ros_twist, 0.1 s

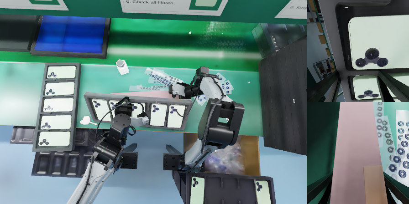R 340 -118 16, -7 61 -79, 100 6 -4, 74. L 262 114 148, 82 -1 -57, -57 5 -82, 66. Camera 149 -7 780, 20 0 -98, 4 -100 0

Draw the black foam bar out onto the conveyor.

right_twist: {linear: {x: 0.000, y: 0.000, z: 0.000}, angular: {x: 0.00, y: 0.00, z: 0.00}}
right_gripper: {position: 0.075}
left_twist: {linear: {x: -0.008, y: 0.019, z: -0.005}, angular: {x: 0.09, y: 0.10, z: -0.02}}
left_gripper: {position: 0.025}
